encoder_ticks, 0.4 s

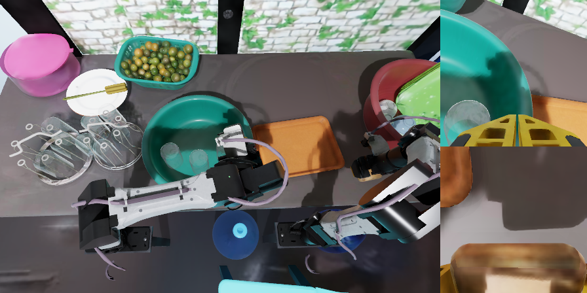R joints -49 93 63 -57 -2 -57, 197 -525 72, 7 -1 -100, 14 -99 2, 74. L joints -76 109 94 -46 -59 -78, 243 -79 227, 90 -4 -44, 12 -94 33, 0. Camera -24 -17 823, 39 -1 -92, -3 -100 0
1492,3109,2768,1400,2023,1400,74,1181,3282,3117,1530,1377,1163,0

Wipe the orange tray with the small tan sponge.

1422,3168,2763,1438,2016,1301,33,1238,3235,3073,1473,1371,1063,0
